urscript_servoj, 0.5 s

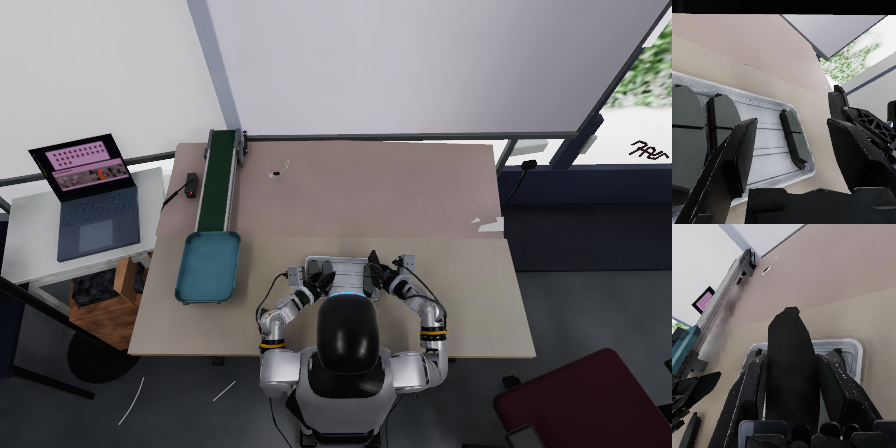R joints -16 -31 -11 -13 81 52 -10, 337 -95 104, 76 58 -30, 29 -71 -64, 37. L joints -9 9 7 -26 -63 54 4, 308 52 103, 78 -58 -24, -29 -67 68, 56. Camera -193 7 1189, 53 1 -85, 2 -100 -1
servoj([-0.2715, -0.5492, -0.1947, -0.2339, 1.4153, 0.9115, -0.1676]) # right
rq_move(138) # right
servoj([-0.1603, 0.1508, 0.1309, -0.4599, -1.1040, 0.9420, 0.0776]) # left
rq_move(81) # left

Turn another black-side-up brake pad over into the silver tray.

servoj([-0.2678, -0.3769, -0.1774, -0.1419, 1.4423, 0.8053, 0.1118]) # right
rq_move(180) # right
servoj([-0.1028, 0.1437, 0.2039, -0.2850, -1.1949, 0.8279, -0.3222]) # left
rq_move(79) # left
